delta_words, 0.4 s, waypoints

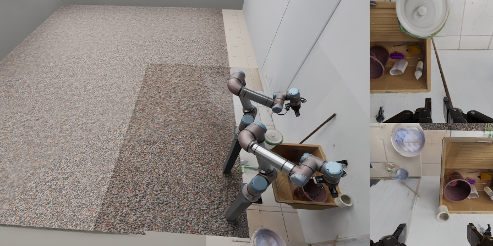R 926 1207 398, 46 89 -3, 7 0 100, 88. L 1018 1310 1093, 49 87 -2, 8 -2 100, 20. Camera 2095, 0 80 61, 100 0 0

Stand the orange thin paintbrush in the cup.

L right 52 down 153 near 51 tipaway 0 open 1
